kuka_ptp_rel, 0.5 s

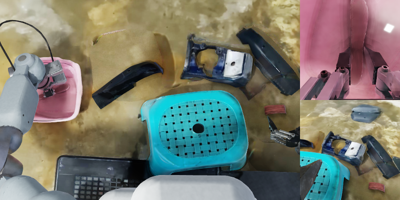R joints -126 63 70 136 33 -26 -23, 306 -331 389, 79 21 -58, 28 -96 3, 101. L joints 34 -50 14 -49 22 21 60, 438 440 24, -1 1 -100, -91 -41 0, 20. Camera 107 52 1444, 21 0 -98, 2 -100 0

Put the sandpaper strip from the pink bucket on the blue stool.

L: PTP_REL {A1 0.59, A2 11.07, A3 -2.10, A4 -20.12, A5 -1.51, A6 9.48, A7 10.59}
L: GRIP(0.0)
